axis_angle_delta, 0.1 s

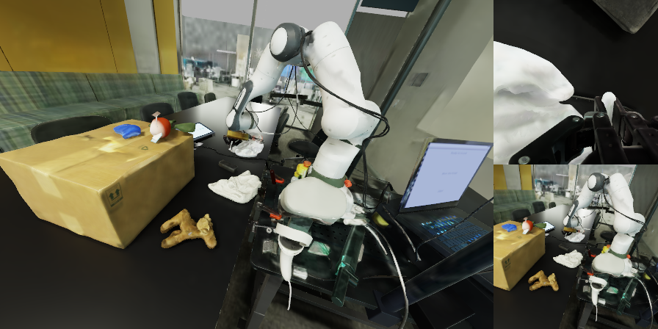R 510 -370 99, 18 -15 -97, 91 40 11, 12. Camera 199 564 576, 16 -84 -52, -95 -27 15

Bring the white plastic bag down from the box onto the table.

position: 2.7 -1.1 -2.5; rotation: -0.44 -0.82 0.37 2.8; gripper: 0.0
